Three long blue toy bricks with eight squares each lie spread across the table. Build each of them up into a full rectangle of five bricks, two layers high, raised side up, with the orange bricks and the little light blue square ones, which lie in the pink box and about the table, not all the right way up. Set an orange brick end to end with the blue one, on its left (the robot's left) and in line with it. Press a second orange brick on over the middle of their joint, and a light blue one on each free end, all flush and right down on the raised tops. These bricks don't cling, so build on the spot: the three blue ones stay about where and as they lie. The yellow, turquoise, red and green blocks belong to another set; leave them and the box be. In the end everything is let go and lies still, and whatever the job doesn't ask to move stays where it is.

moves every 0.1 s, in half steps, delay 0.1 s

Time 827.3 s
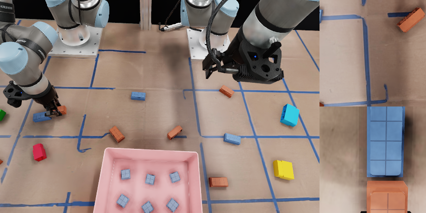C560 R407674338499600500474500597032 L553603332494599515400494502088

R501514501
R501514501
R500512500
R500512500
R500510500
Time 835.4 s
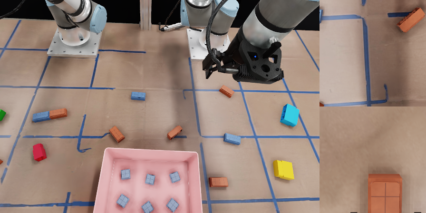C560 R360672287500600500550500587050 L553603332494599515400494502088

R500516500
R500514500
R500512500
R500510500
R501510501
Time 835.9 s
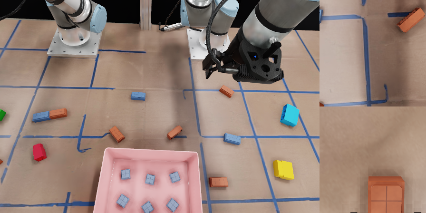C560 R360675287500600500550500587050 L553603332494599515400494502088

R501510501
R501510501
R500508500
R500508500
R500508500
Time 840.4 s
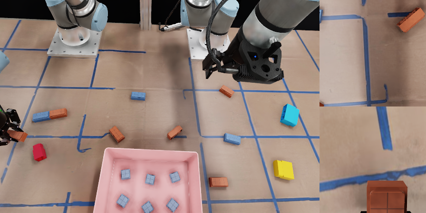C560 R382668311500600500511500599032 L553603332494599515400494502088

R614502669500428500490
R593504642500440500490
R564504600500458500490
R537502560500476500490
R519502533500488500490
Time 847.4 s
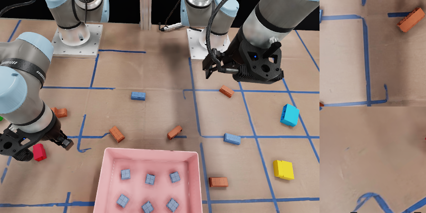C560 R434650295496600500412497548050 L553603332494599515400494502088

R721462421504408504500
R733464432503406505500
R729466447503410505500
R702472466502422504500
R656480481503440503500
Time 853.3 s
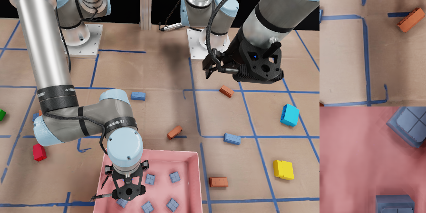C560 R483675278493600499402493484062 L553603332494599515400494502088

R500512500
R499510501
R499508501
R499506501
R500506500
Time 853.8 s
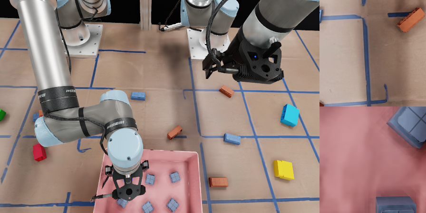C560 R483676278493600499402493484062 L553603332494599515400494502088

R500504500
R500504500
hold
hold
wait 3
R501498501500500500460
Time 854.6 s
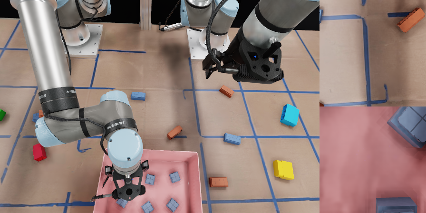C560 R483677278493600499402493484062 L553603332494599515400494502088

R501498501500500500460
R501498501500500500460
hold
R500498500500500500460
R500498500500500500468
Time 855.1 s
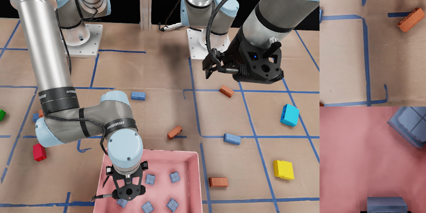C560 R483677278493600499402493484033 L553603332494599515400494502088

R500486500500500500468
R500474500500500500468
R501462499
R503452497
R501448496
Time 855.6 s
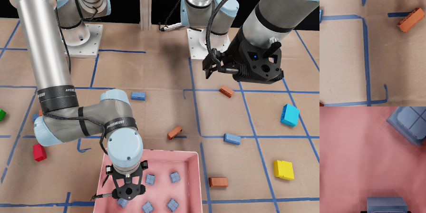C560 R483675279493600500402493484032 L553603332494599515400494502088

R500446497
R500446497
R500448497
R500448497
R500448497
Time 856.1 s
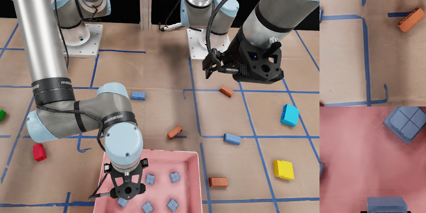C560 R483668279493600500402493484032 L553603332494599515400494502088

R500446497
R500446497
R500446497
R500446497
R503446497
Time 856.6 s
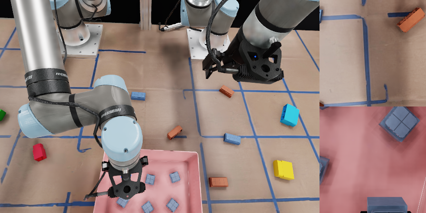C560 R483661279493600500402493484032 L553603332494599515400494502088

R503446497
R503446497
R500446497
R500446497
R500446497
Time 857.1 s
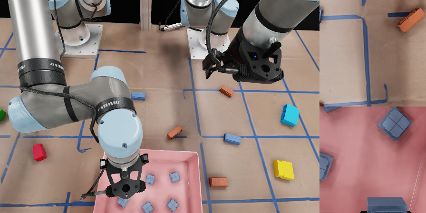C560 R483653279493600500402493484032 L553603332494599515400494502088

R500446497
R500446497
R500446497
R500446497
R500458497
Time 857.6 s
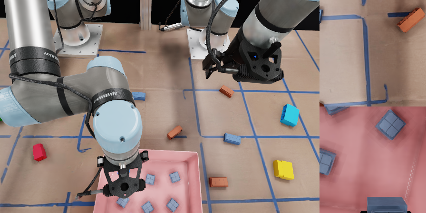C560 R483646279493600500402493484032 L553603332494599515400494502088

R500470497
R501482499
R501488499
R501494499
hold
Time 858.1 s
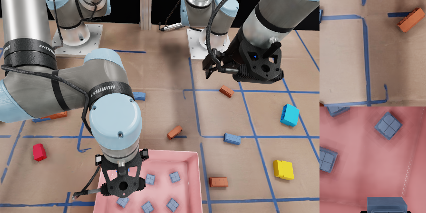C560 R483641278493600500402493484032 L553603332494599515400494502088

hold
hold
hold
R493504502499502499490
R473506506499510499490
R443512513500524500490
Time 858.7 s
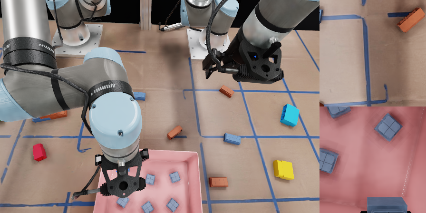C560 R483641278493600499402493484032 L553603332494599515400494502088

R405516525500540500490
R371524540501558499490
R339530560500574497490
R316538583500588497490
R301546606500598497490
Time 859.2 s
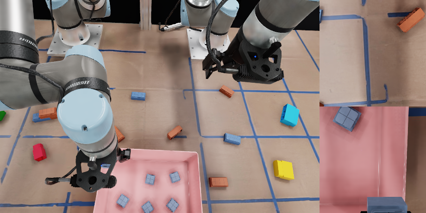C560 R471643281493600500400493502032 L553603332494599515400494502088

R293552629500606500490
R295558652500610500490
R344546624500586500490
R353550637500586500490
R364554649501588499490
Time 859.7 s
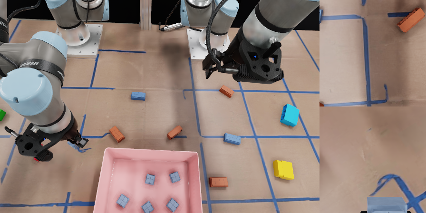C560 R440650300495600503417494555032 L553603332494599515400494502088

R368558666501592499490
R376562678501594499490
R391560676501590499490
R412556662501580501490
R433548638501566501490
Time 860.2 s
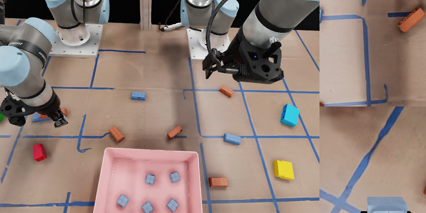C560 R420658324497600505450494587032 L553603332494599515400494502088

R455536605501548501490
R473524570500532500490
R485514540500518500490
R491508522500510500490
R496506510
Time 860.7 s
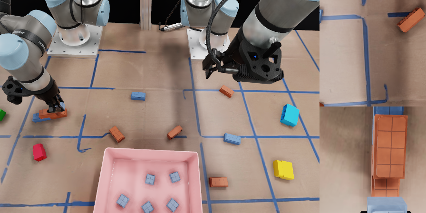C560 R414663338498600506472494596032 L553603332494599515400494502088

R497504506
R499504504
hold
hold
hold
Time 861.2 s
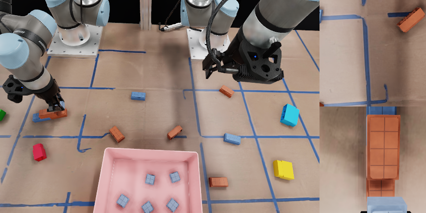C560 R413664339498600506474494596032 L553603332494599515400494502088

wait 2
R496504499
R490510499
R487516499
R487516499
R492518500
R494518500
R496520502
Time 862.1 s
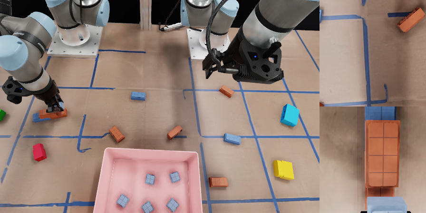C560 R412665339498600506474494596032 L553603332494599515400494502088

R497518500
R497516500
R496516499
R494514500
R494514500
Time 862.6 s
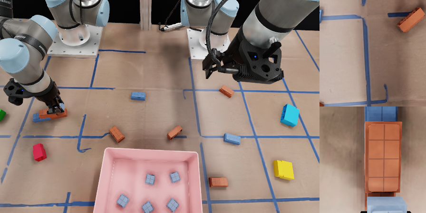C560 R411668339498600506474494596032 L553603332494599515400494502088

R494512500
R497510500
R499510499
R499510499
R500510500
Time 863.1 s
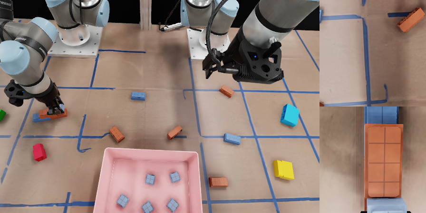C560 R411670339498600506474494596032 L553603332494599515400494502088

R500510500
R500510500
R500510500
R500510500
R500510500
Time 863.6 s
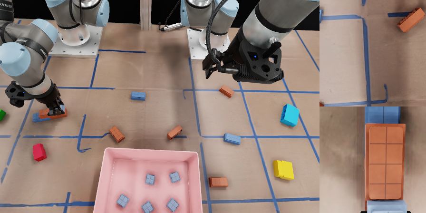C560 R411671339498600506474494596032 L553603332494599515400494502088

R500508500
R499508499
R499508499
R499508499
R499506499
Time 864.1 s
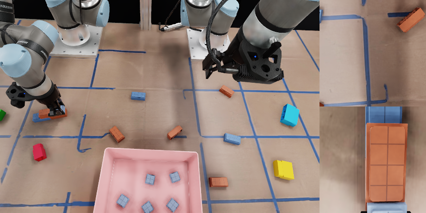C560 R411672339498600506474494596032 L553603332494599515400494502088

hold
hold
hold
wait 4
R500498500500500500519
R500498500500500500519
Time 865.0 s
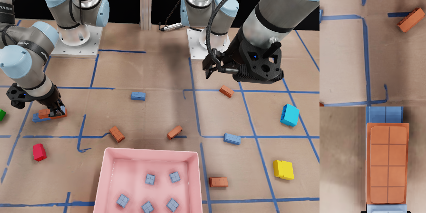C560 R410673339498600506474494596032 L553603332494599515400494502088

R500498500500500500519
R500498500500500500518
R500486500500500500512
R501474499
R501462499
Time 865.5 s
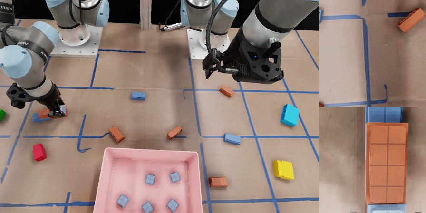C560 R410673339498600506474494596050 L553603332494599515400494502088

R501456499
R500452500
R500452500
R500462500
R500474500
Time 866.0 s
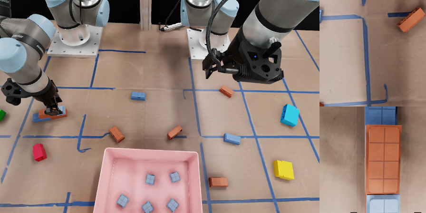C560 R410666339498600506474494596050 L553603332494599515400494502088

R500486500
R501492499
hold
hold
hold
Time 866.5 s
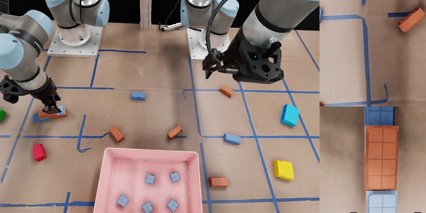C560 R410664339498600506474494596050 L553603332494599515400494502088

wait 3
R501500496
R503496479500504500500
R509488454500508500500
R516482425500514500500
R527472395500520500500
R538466365499524501500
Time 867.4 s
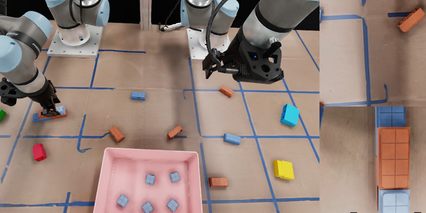C560 R411662335498600506476494597050 L553603332494599515400494502088

R552460340497530500500
R568456319496534502500
R584454304496538502500
R600452295496540502500
R617454294497542500500
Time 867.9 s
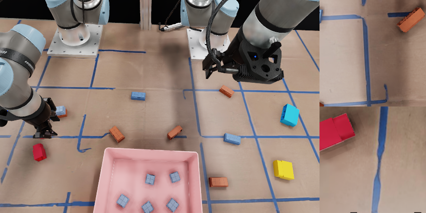C560 R419656310498600504493496600050 L553603332494599515400494502088

R634458295497544500500
R649462303497546500500
R661468317497548500500
R672474332497548500500
R676480351496546499500
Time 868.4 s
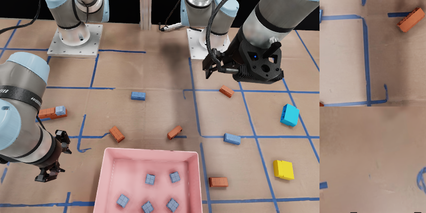C560 R439649279498600503516498599050 L553603332494599515400494502088

R678486372496544499500
R675490391497542497500
R669494412499540499500
R656498430499536499500
R640502448499532499500
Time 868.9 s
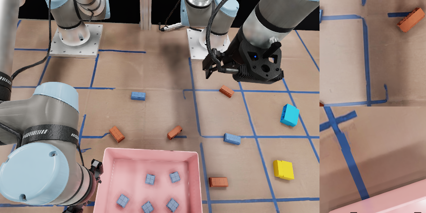C560 R465646259499600501538500593050 L553603332494599515400494502088

R621506463499528499500
R596506476499522499500
R570506485500516500500
R545506492500510500500
R525506496
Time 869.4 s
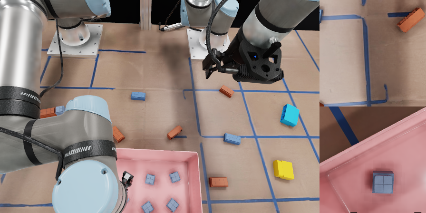C560 R482646254500600500550500587050 L553603332494599515400494502088

R513506498
R506506500
R503504500
R500504500
hold
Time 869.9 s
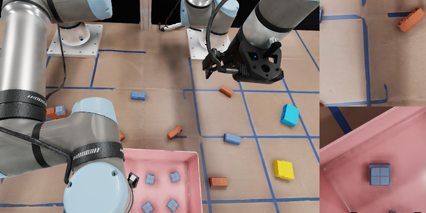C560 R485646253500600500552500586050 L553603332494599515400494502088

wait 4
R500542497
R501620496
R500660497
R500642500
R500602500
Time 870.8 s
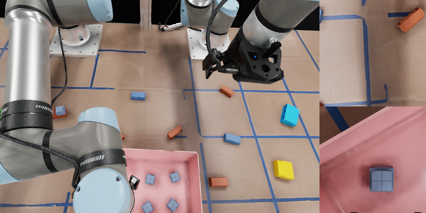C560 R485657253500600500552500586050 L553603332494599515400494502088

R500560503
R500530500
R500516500
R500508500
hold
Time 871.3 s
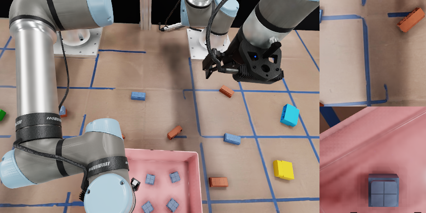C560 R485666253500600500552500586050 L553603332494599515400494502088

hold
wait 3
R493502505
R488506508
R484510509
R485510508
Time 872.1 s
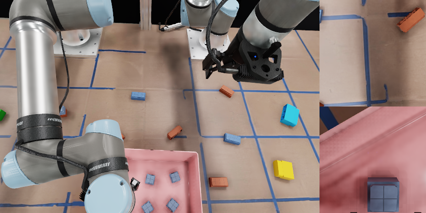C560 R484668254500600500552500586050 L553603332494599515400494502088

R489512506
R492514503
R495514503
R496514502
R497512500
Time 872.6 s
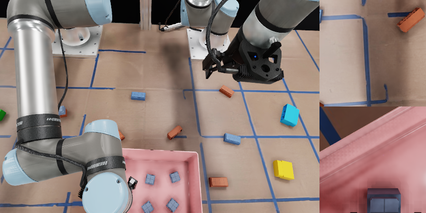C560 R482671255500600500552500586050 L553603332494599515400494502088

R499512499
R500510500
R500512500
R500512500
R500512500
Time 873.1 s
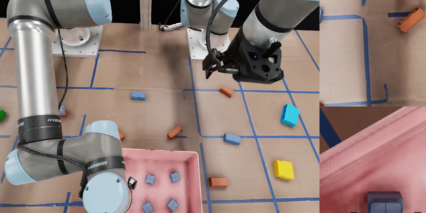C560 R482673255500600500552500586050 L553603332494599515400494502088

R500512500
R500510500
R500510500
R500510500
R500510500
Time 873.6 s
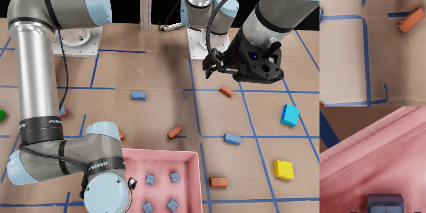C560 R482674255500600500552500586050 L553603332494599515400494502088

R500510500
R500510500
R500510500
R500508500
R500508500
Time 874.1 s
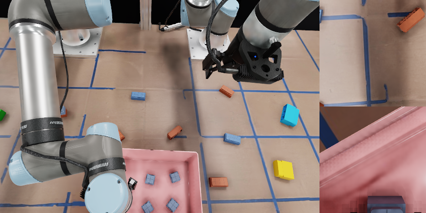C560 R482676255500600500552500586050 L553603332494599515400494502088

R500508500
R500506500
R500504500
hold
hold
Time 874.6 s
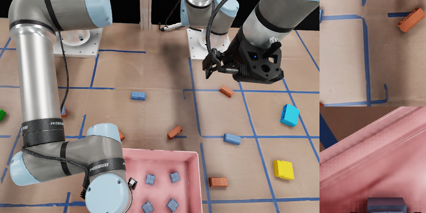C560 R482677255500600500552500586050 L553603332494599515400494502088

hold
R501502501500500500460
R501500501500500500460
R500500500500500500460
hold
R501486499500500500465
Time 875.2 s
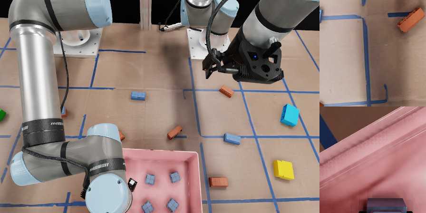C560 R482677255500600500552500586033 L553603332494599515400494502088

R500474500500500500469
R500464500500500500469
R501452499500500500469
R501444499
R501442499
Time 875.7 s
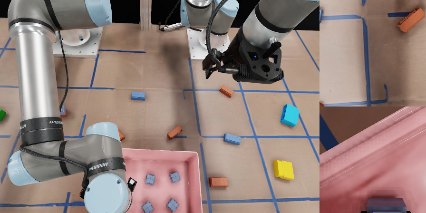C560 R482675255500600501552500586032 L553603332494599515400494502088

R501442499
R501442499
R503442497
R503440497
R503440497
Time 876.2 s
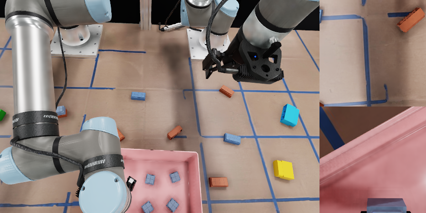C560 R482668255500600501552500586032 L553603332494599515400494502088

R501440499
R501440499
R501442499
R501442499
R501442499
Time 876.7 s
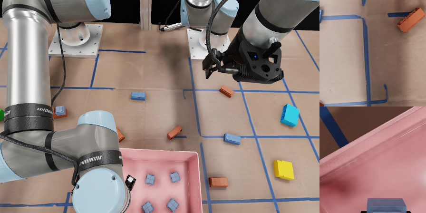C560 R482660255500600501552500586032 L553603332494599515400494502088

R501442499
R501440499
R501440499
R501440499
R501442499
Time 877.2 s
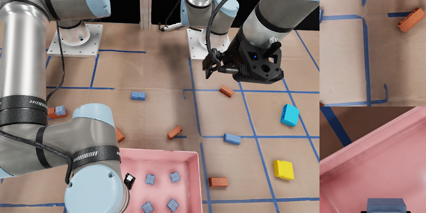C560 R482652255500600501552500586032 L553603332494599515400494502088

R501454499
R501466499
R503476500
R501482501
R501488501
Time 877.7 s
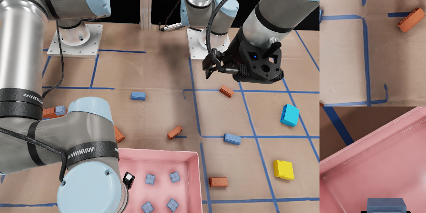C560 R482647255500600501552500586032 L553603332494599515400494502088

R500492500
hold
hold
hold
R500504500
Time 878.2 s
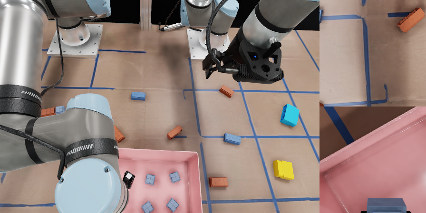C560 R482645255500600500552500586032 L553603332494599515400494502088

R500504500
R500504500
R500504500
R500504500
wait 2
R494504500500502500490
R479504500500510500490
R455504500500520500490
R424500502500536500490
R391496505500550500490
R360498509500566500490
R333500519499580499490
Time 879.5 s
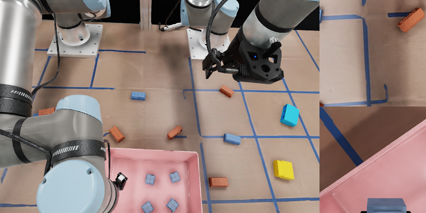C560 R476647255500600500560500580032 L553603332494599515400494502088

R309504534499592499490
R292506550499602499490
R279510571500612500490
R271514591500620500490
R268518612500626500490
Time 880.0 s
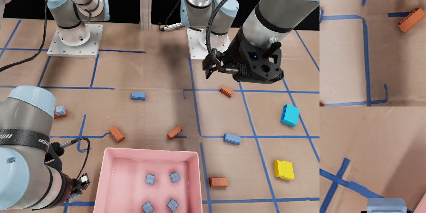C560 R446648260500600501592500540032 L553603332494599515400494502088

R323514594500598500490
R329518610500600500490
R333522627499602501490
R329528650499612501490
R330534673499620501490
